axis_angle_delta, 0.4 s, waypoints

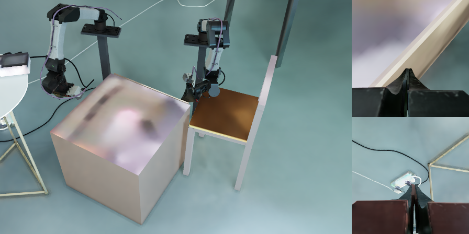R 373 -427 416, -8 1 -100, 99 -14 -9, 0. L 314 209 435, 33 -88 -35, -94 -34 -4, 0. Camera 1708 303 1802, -68 -6 -73, -12 99 4

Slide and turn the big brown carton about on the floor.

right position: -1.3 0.6 1.2; rotation: 0.46 0.81 -0.36 3.6
left position: 2.6 0.5 1.3; rotation: 0.13 -0.99 -0.04 7.2
